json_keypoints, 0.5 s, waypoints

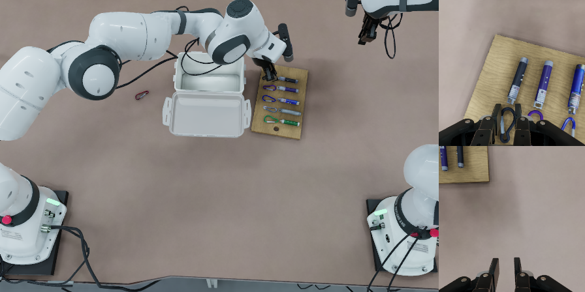R 547 -444 159, 0 0 -100, 98 -17 0, 23. L 486 -178 31, 4 -38 -92, -99 -13 1, 21. Camera -271 -11 1123, 41 1 -91, 3 -100 1
{"right": {"points": [547.0, -443.2, 279.3, 525.6, -440.1, 159.4, 567.7, -447.5, 159.3]}, "left": {"points": [480.7, -132.9, 141.7, 465.0, -181.0, 30.9, 506.1, -175.8, 30.6]}}

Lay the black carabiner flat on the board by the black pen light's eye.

{"right": {"points": [547.1, -443.3, 279.5, 525.5, -440.2, 159.5, 568.0, -447.7, 159.4]}, "left": {"points": [481.0, -133.1, 140.3, 460.8, -182.7, 29.8, 512.7, -176.1, 29.7]}}
